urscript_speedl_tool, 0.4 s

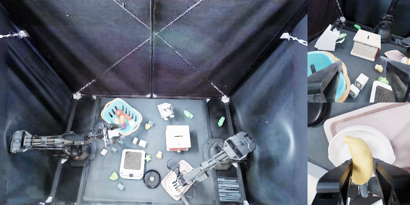R 162 1189 18, -15 98 -9, 86 18 48, 27. L -169 1015 297, 96 14 26, 29 -25 -93, 62. Camera 1243, 2 90 44, 100 -2 0

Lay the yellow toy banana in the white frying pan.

speedl(in_tool([0.001, 0.005, 0.026, 0.00, 0.00, 0.00]), a=5) # right
rq_move(255) # right
speedl(in_tool([0.000, 0.000, 0.000, 0.00, 0.00, 0.00]), a=5) # left
rq_move(0) # left
